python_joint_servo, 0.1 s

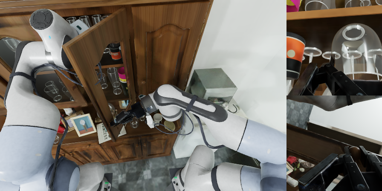R joints 56 -43 -14 -148 72 121 -25, 189 107 523, -34 90 -26, -35 13 93, 22. L joints 14 -25 -16 -99 -6 120 -1, 546 236 704, 69 -1 -72, 2 100 0, 73. Camera -121 -36 1069, 66 -2 -75, -6 -100 -3
right.servo_j([0.977, -0.751, -0.241, -2.576, 1.249, 2.108, -0.439])
right.gripper.move(0.022)
left.servo_j([0.240, -0.433, -0.277, -1.733, -0.102, 2.090, -0.025])
left.gripper.move(0.073)

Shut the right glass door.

right.servo_j([0.975, -0.772, -0.237, -2.593, 1.251, 2.110, -0.435])
right.gripper.move(0.000)
left.servo_j([0.252, -0.411, -0.272, -1.706, -0.096, 2.050, -0.026])
left.gripper.move(0.032)
